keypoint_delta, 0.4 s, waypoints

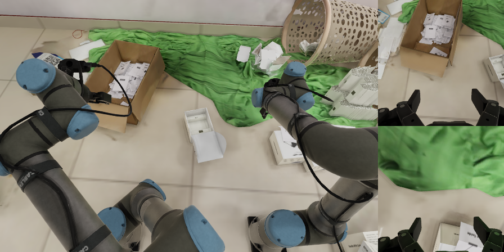R 418 930 640, 0 100 0, 94 0 34, 88. L -333 624 486, 1 88 47, 100 -2 0, 88. Camera 1048, 0 85 53, 100 0 0

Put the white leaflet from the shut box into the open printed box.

R588501461498501540501501459
